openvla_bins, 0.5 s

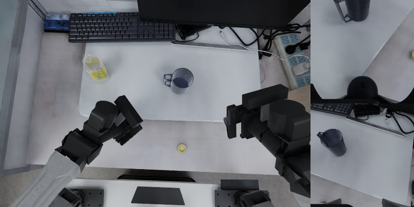R 246 43 591, -18 -47 87, 96 -27 5, 74. L -99 74 701, 51 -20 84, 59 79 -17, 54. Camera 807, 0 -20 -98

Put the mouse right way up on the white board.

60 194 181 90 135 53 255 75 67 151 127 106 30 47
